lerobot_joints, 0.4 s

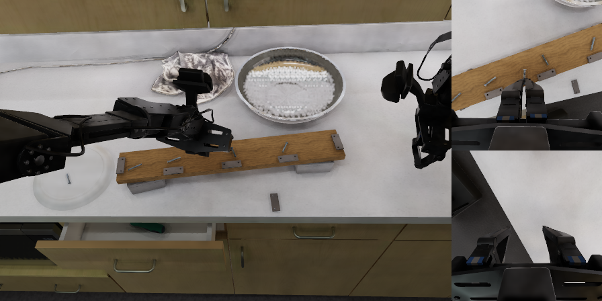R joints -19 27 17 0 46 -81, 375 -438 135, -1 0 -100, 87 -49 -1, 62. L joints -32 39 1 8 23 -17, 470 3 114, 39 -19 -90, -38 -92 3, 2. Camera -6 -18 715, 61 -3 -79, -13 -99 -6
{"right_j1.pos": -19.1, "right_j2.pos": 27.3, "right_j3.pos": 17.0, "right_j4.pos": -0.1, "right_j5.pos": 46.3, "right_j6.pos": -81.5, "right_grip.pos": 95, "left_j1.pos": -32.1, "left_j2.pos": 39.3, "left_j3.pos": 1.1, "left_j4.pos": 7.8, "left_j5.pos": 23.2, "left_j6.pos": -16.9, "left_grip.pos": 4}

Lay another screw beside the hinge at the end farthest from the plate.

{"right_j1.pos": -19.1, "right_j2.pos": 27.3, "right_j3.pos": 17.0, "right_j4.pos": -0.2, "right_j5.pos": 46.3, "right_j6.pos": -81.5, "right_grip.pos": 97, "left_j1.pos": -36.4, "left_j2.pos": 43.0, "left_j3.pos": -5.7, "left_j4.pos": 8.0, "left_j5.pos": 23.4, "left_j6.pos": -14.0, "left_grip.pos": 0}
